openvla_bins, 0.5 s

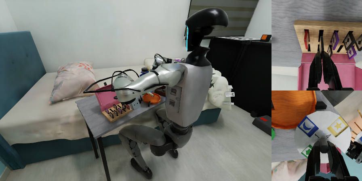R 79 -21 761, -40 91 13, -11 9 -99, 15. L -76 79 700, -21 69 70, -75 34 -57, 4. Camera 563, 0 -87 -49

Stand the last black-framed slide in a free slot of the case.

128 128 128 128 128 128 0 129 134 132 126 126 129 0
